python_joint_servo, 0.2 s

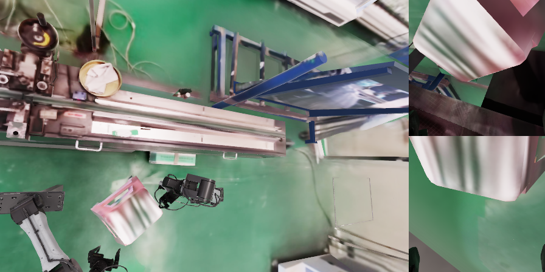R joints 73 132 22 23 -36 38, -43 -199 -134, -55 21 -81, 44 -75 -50, 97. L joints -144 152 91 -35 -36 38, -268 85 -142, 41 -43 -81, 17 90 -39, 97. Camera 122 209 1100, 18 -46 -87, 1 -88 47
right.servo_j([1.277, 2.296, 0.379, 0.402, -0.632, 0.666])
right.gripper.move(0.097)
left.servo_j([-2.515, 2.651, 1.588, -0.612, -0.623, 0.671])
left.gripper.move(0.097)

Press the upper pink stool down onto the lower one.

finish()
